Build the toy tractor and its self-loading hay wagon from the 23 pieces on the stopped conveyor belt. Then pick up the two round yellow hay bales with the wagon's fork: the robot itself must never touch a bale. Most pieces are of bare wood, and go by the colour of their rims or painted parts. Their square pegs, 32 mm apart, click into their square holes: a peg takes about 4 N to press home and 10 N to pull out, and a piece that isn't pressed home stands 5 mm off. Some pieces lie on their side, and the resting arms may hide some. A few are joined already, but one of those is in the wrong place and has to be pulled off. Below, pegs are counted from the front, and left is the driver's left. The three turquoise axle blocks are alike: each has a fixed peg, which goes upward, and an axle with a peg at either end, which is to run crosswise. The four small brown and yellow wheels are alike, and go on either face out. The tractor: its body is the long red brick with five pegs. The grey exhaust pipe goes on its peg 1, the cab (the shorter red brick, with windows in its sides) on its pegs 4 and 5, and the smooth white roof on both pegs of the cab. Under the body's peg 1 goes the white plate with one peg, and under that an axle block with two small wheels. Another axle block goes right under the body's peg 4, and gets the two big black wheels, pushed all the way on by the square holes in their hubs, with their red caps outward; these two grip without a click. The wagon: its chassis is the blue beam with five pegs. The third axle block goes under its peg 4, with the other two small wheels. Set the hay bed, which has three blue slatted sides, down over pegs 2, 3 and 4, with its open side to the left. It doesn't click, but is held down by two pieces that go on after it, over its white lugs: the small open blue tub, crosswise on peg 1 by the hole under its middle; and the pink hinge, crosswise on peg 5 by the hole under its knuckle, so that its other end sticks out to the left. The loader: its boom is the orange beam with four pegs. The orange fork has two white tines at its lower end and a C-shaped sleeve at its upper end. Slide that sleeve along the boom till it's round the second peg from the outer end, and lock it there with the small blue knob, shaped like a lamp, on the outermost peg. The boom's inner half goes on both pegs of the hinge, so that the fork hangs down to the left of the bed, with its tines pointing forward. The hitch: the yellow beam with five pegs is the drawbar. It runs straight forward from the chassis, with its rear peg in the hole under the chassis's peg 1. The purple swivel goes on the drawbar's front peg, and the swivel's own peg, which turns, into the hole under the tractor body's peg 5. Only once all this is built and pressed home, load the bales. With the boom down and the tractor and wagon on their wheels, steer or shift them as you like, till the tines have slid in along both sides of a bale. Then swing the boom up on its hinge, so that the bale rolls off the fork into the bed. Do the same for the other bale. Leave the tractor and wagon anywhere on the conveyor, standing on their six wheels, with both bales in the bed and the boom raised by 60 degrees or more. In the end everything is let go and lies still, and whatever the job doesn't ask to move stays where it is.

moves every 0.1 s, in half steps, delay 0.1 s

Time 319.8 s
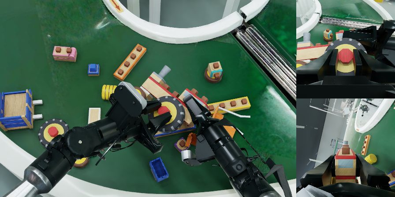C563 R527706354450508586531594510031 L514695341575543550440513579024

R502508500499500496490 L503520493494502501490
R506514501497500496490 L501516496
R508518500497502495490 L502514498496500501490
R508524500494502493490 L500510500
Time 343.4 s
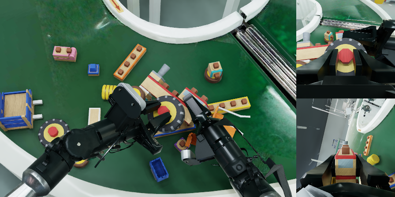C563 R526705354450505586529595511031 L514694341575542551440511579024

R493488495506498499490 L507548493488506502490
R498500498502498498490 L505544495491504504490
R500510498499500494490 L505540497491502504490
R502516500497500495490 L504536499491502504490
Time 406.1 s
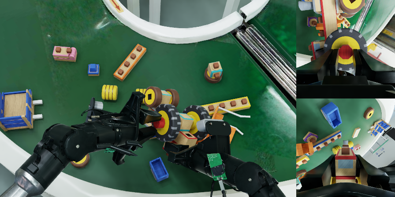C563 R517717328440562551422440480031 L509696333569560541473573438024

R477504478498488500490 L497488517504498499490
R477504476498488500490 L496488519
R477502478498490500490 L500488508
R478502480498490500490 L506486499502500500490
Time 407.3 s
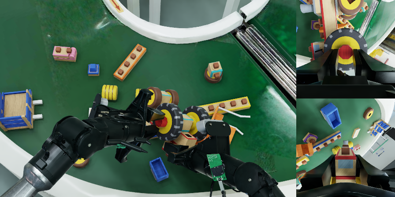C563 R517717327439561550423439481031 L510696334562568540466569436024

R476486484504490501490 L504508491497502505490
R476486484504490501490 L503508493497502505490
R477486486504490501490 L503508493497502505490
R479486486504490501490 L505508493
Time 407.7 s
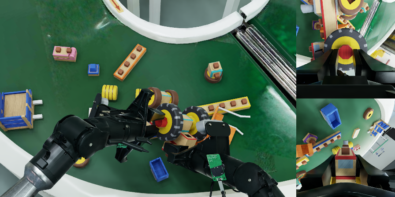C563 R517717327439561550423440480031 L510696334561568540466568436024

R483486489502492502490 L505506493
R488488492 L503502495
R489488494 L504502497
R491488496 L504502497
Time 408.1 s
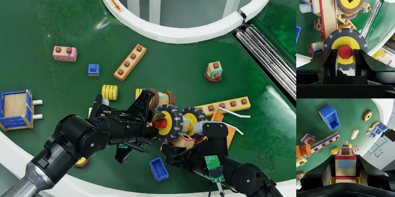C563 R516717326438561550423440478031 L510696333560570539464567435024

R493490497 L504502497
R496494499 L502502498
R500498502500500500490 L500500500
hold
R503498504 L498500500500500500490
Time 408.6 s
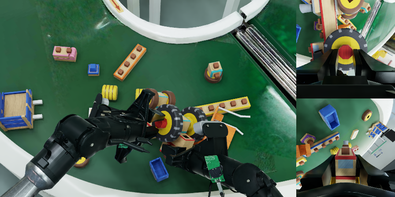C563 R516717326438561549423440478031 L510696333560570539464567435024

R505500503498504500490 L498498502
R505500503
R505500503
R505500503
R505500503
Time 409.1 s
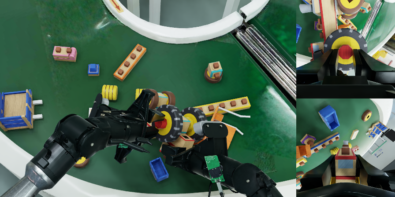C563 R516717326438561549423440479031 L510696333560570539464567435024

R505500503
R505500503
R505500503
R505500503
R505502503
R502502502
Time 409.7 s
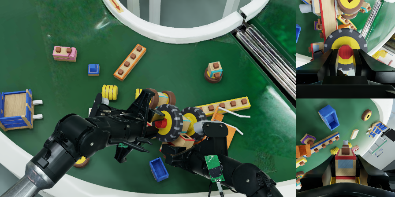C563 R516717326438561549423440479031 L510696333560570539464567435024

L498500500502498500521
L498500500502498500521
L498500500502498500516
R507504507
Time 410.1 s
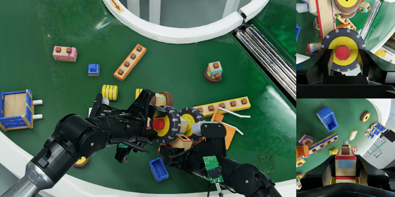C563 R515716325438561549424439478031 L510696333560570539464567435042

R507504507
R507504505
R505504505
R505502503
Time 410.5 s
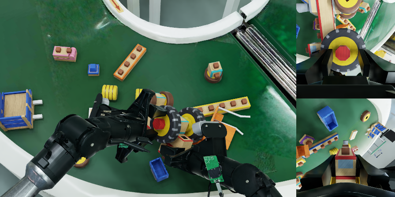C563 R515716326438561549423440478031 L511696333560569540465568435043

R505502503
R505502503
R505502503
R505502503 L485482489
R503502504 L469466480
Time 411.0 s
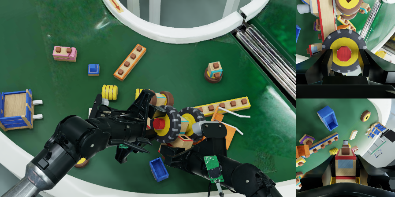C563 R515716326438561549423440478031 L510696333560569540465568435043

R505502505498504502490 L458480492504502509500
R509500506497506505490 L453502512508504517500
R519496510492512510490 L446540546517508533500
R526492515487518517490 L440566565524512546500
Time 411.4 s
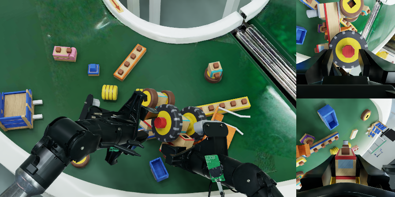C563 R516716327438561550424439480031 L505694332557571541461568438043

R534490515482526524490 L432592575526516556507
R536488515479528529490 L427604580527518560507
R540484514478530531490 L424600579525524562508
R542482516476532533490 L422594575523528563505
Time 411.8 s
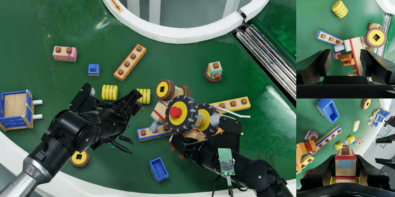C563 R522714331439558555429430495031 L494708343539579547437560451050

R544480513475532538490 L420588566521532563507
R543480511476532540490 L420586559519534563505
R541480510476530540490 L421582551515536562500
R538480508477528539490 L422578547513538561500
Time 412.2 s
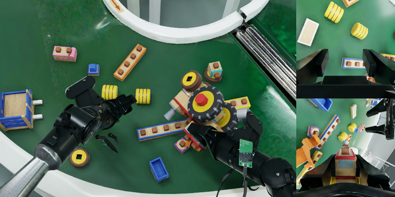C563 R531711335442553562444419517031 L482723352521584550413540470057

R536480507479524539490 L426568538509536555500
R534482505481522537490 L433560532507536552500
R525484501483518534490 L444548524505530544500
R520486498484514532490 L449540519504528538500
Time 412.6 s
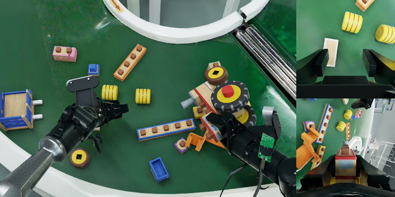C563 R540707339446549569463413533031 L472734358508586550402515489057

R511488496488510529490 L462526512501518526500
R507488494489508527490 L471516510502512518500
R496492491492502520490 L477506507500506512500
R487496488495496513490 L480502504500504510500
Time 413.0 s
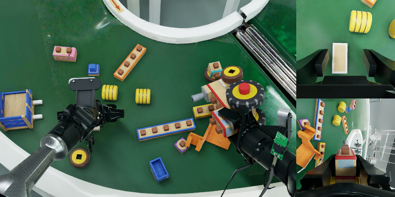C563 R545705341448545573478411540031 L469739359504586551400505498057

R483498485496492509490 L482502502500504510500
R481500486495490507490 L482502502500502508500
R481500486495490507490 L482502502500502508500
R479500486497490507490 L482502502500502508500
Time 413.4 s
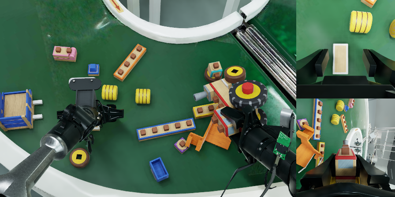C563 R546704341448545573481411541031 L468739360504586551400504500057

R481500488497492505490 L486502501500502508500
R488502492498494502490 L489502498
R493502495 L491502498
R495502497 L493502497
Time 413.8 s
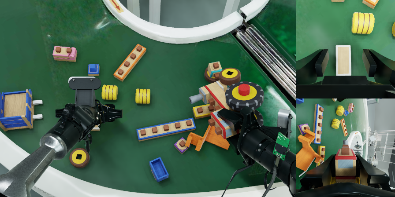C563 R544704340445545571481411541031 L467739360502586552400502501057

L497502496
hold
hold
hold
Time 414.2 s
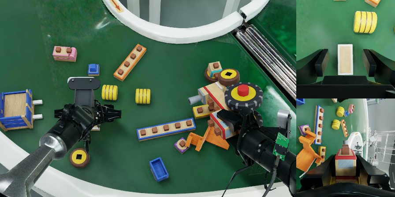C563 R544705339444545570481411542031 L466739360501586551400501501057

hold
L500518500498498500500
L496538501
L496546503
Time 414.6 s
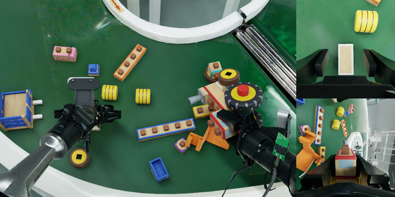C563 R544704339444545570481411541031 L466740360500587550400500500057

L499542506
L507522513
L511506514505500495500
L511498512505500495500
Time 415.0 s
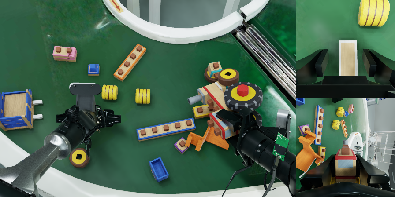C563 R544704339444544570481411541031 L465747360499587549400499500057

L508494511505500495500
L507494507
L506494507
L505496505504500497460
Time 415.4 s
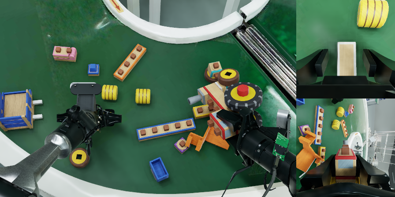C563 R544704339444544570481411541031 L466747360500587550400499500057

L505496505502500498460
L505496505502500498460
L503496504502500498470
L503496504502500498470
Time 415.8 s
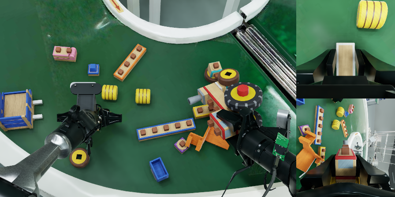C563 R544704339444544570481411541031 L466747361500587550400500500031

L502496502502500498470
L499478504
L497458505
L497448505
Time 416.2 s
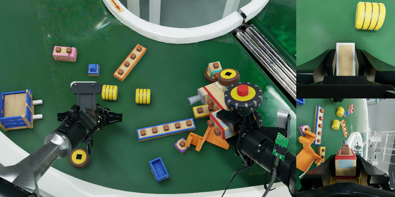C563 R544704339444544570481411541031 L467746361501586551400501501031

L496444501
L497462495
L498476490
L498488490
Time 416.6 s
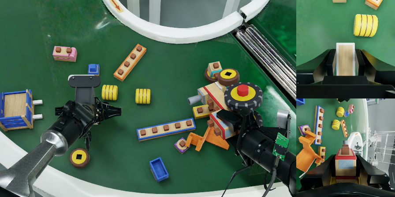C563 R544704339444544570481411541031 L466740362501586551400501500031

L501490494
L501492494
L501492494
L501492496
L501494496
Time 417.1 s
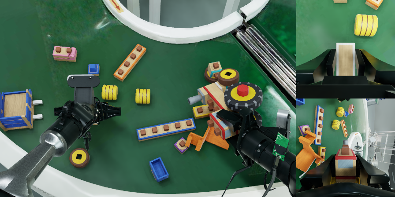C563 R544704339444544570481411541031 L466739362501586551400501500031

L501494496
L502496498
hold
hold
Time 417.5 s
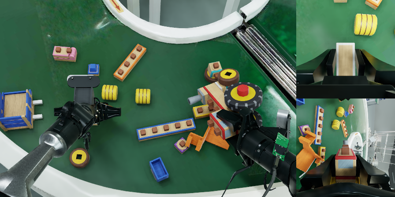C563 R544704339444544570481411541031 L466738361501586551400501500031

hold
L530498498501498487490
R500500502 L562494493503496475490
R501502504 L594486491506494460490
R501502504 L614480489508492449490
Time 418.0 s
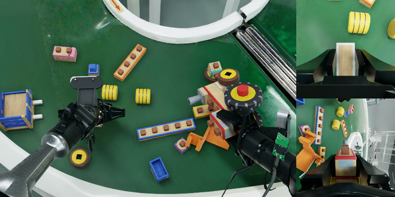C563 R544704339444544570481411541031 L471738360506586550400507499031

R501502506 L625474484506490442490
R503502505 L629470480505486438490
R503500505500498500490 L628462476503484434490
R504498507 L625456474502482430490
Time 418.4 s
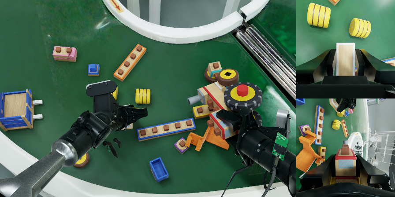C563 R544705340444545570481411542031 L491735356527580553407535495031

R504498507 L617448474500482429490
R502496508 L611442473498480429490
R502494508502496500490 L601436473498478429490
R502492508 L593432475496476429490
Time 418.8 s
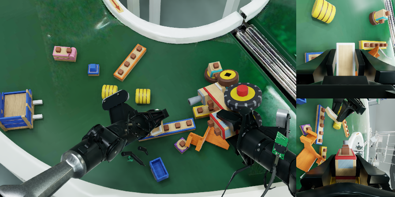C563 R544706340444545569481412542031 L510729350548568555425564486031

R502492508 L581428477494474430490
R503492505 L573424479492472430490
R503494505 L561424481492472430490
R501494506502496498490 L552424483490470431490
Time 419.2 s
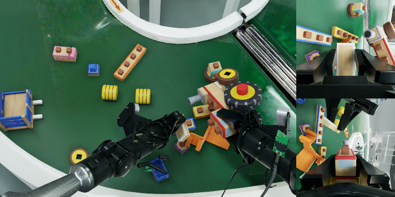C563 R544706341443545569481412542031 L524721344562554557453584473031

R501494506 L538428486490470433490
R501494506 L528430488489470437490
R501496504 L517434494490470443490
R503496505 L510438498491472449490
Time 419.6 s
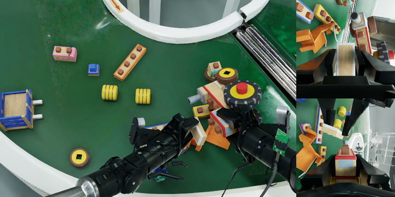C563 R544707341443546568479412542031 L532713338568539562484590460031

R503496505 L500448502495476456490
R503496505 L495454503497478464490
R501494504 L492462510501484475490
R501492504 L491468514505488483490
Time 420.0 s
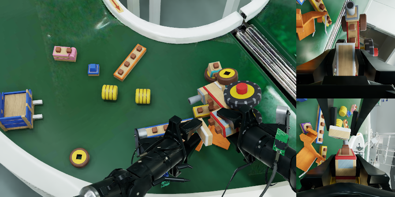C563 R544708341443546568479412542031 L534709336568531566506588453031

R501490504 L489474517508490488490
R501490504 L491476514508492490490
R500492502 L491476514509492492490
R500494502 L493476514509492494490
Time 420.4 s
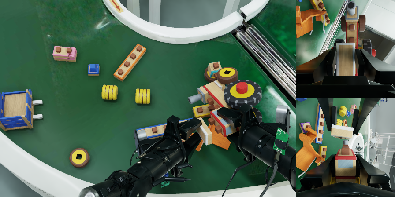C563 R544707342443546568479412542031 L534708336568529567510587452031

L494480511509494494490
L496486509505496497490
L497492505
hold
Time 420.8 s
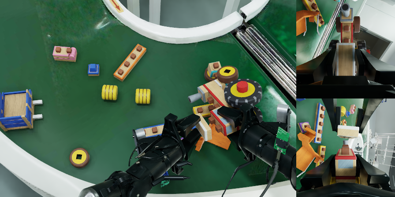C563 R545706342443545568479411541031 L533705337567525570514588455031

hold
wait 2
R500500500500498500490 L504494507502500500490
L507490513502500498490
L510492508
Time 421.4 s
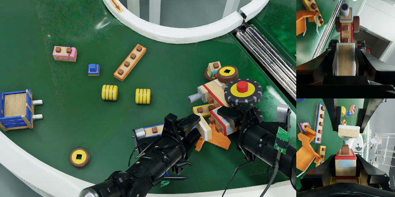C563 R545706342442545568479411541031 L533705338567525570514588455031

R498502498 L513500503500502500490
L511508502
L509508502
L507506503
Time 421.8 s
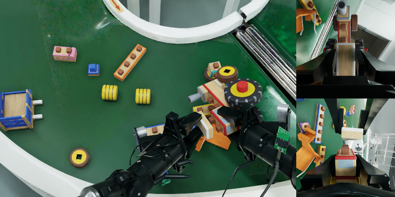C563 R545706342442545568479411541031 L534704338567524570515589456031

L507504503
L506504501
L506504501
L504506501
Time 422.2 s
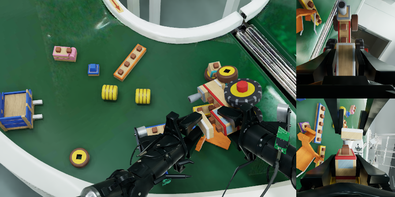C563 R545706342442545568478411541031 L534704338567524570514589456031

L502504502
hold
hold
hold
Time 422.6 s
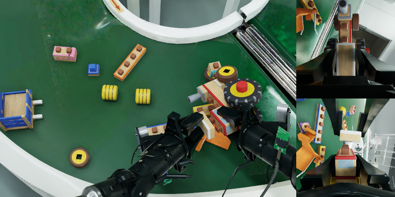C563 R544706342442545568478411541031 L535704338567524570514589456031

hold
L502500502
L505498505
R500500498 L509498506
R498500498 L511500506502500502490
R496500499 L510502500
R495498497500498500490 L509504494500502502490
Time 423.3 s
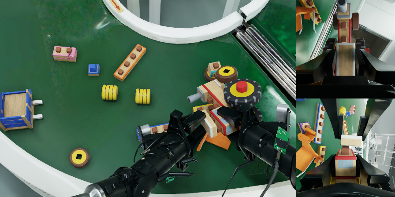C563 R544706342442545568478411541031 L537704339567524570514589456031

R491496496 L509506486
R491494496 L516508476500504500490
R489490496501496504490 L515520474498504502490
R487486497501496506490 L514528477497504505490
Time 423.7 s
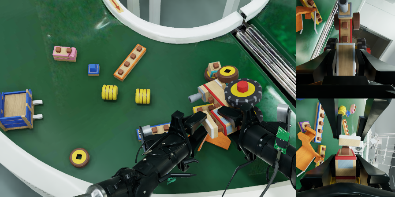C563 R545707342443546568478411541031 L537705339568525570514589456031

R485488495501496504490 L514522477499504504490
R485490495 L513514475
R489496496500496502490 L512496477500504502490
R491504496498496500490 L512480479504506499490
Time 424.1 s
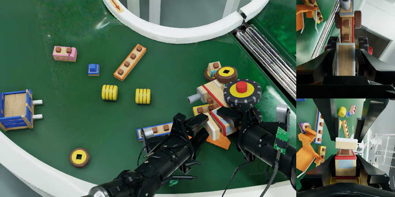C563 R544707342442546568478411541031 L538706338567524570514588456031

R489498496 L514486479502506500490
R487494495500496502490 L516494476
R480492492500494502490 L514498481502498498490
R475490489500492502490 L515502485501490496490
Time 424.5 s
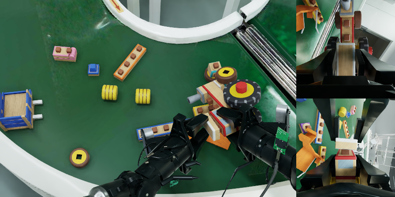C563 R544707342442546567478412541031 L538706338567525570514588456031

R452492473499482504490 L520496488503488495490
R426496458497472505490 L525490491505490495490
R417496452497470507490 L523488491505496497490
R402494441495462507490 L527486484
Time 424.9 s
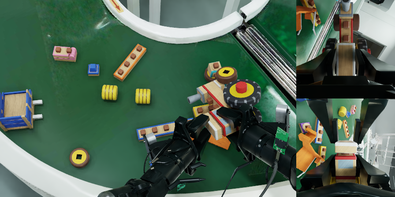C563 R544707342442546568478412541031 L539706338561522576520588458031

R389494429494456509490 L532486477506504499490
R396494432495458507490 L532486477504508499490
R401492435496460509490 L529486480504512501490
R424492450497470507490 L523486485504510501490
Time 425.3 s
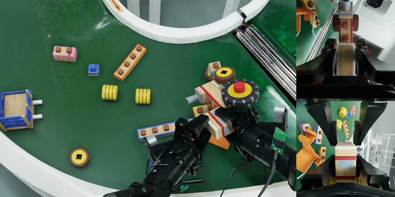C563 R543707342442546567478412542031 L539706338559522578522588459031

R443492463499476504490 L520488490504508499490
R457492472499480504490 L517488492504508499490
R467492478499484504490 L515488493504506499490
R465492477499484504490 L513488493502506500490
R474492481499488504490 L509490494
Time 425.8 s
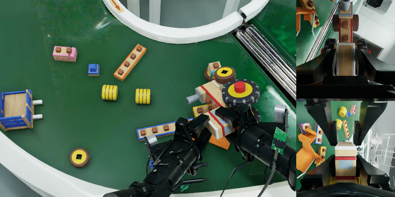C563 R544707342443546568478412541031 L539706339559522578522588459031

R481494486500490502490 L507490494502504500490
R485494489500492502490 L507490494
R490492492500494502490 L505490495
R494492493 L503490495
R499492496500496502490 L503492495
R502492498500498502490 L503492495502502500490
R506494499 L501492496
R504494499 L501492496
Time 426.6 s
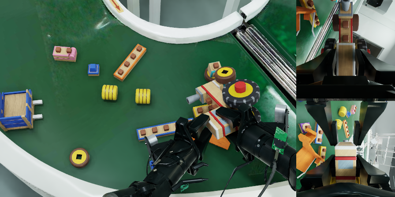C563 R544707342442546568478412541031 L539706339559522578522588459031

R504494499 L499492496
R504494499 L499492496
R502494500 L499492496
R502494500 L499494496
R502494500 L499494496
